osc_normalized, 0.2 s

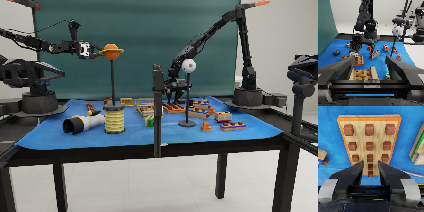R 117 -124 44, 25 4 -97, -13 99 1, 24. L -1 185 287, 0 -100 -5, -100 -1 4, 56. Camera -979 107 274, 96 -14 -22, -15 -99 0

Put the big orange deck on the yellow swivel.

[0.005, 0.002, -0.015, 0.000, 0.000, 0.000, 0.20, 0.000, 0.000, 0.000, 0.000, 0.000, 0.000, -1.00]
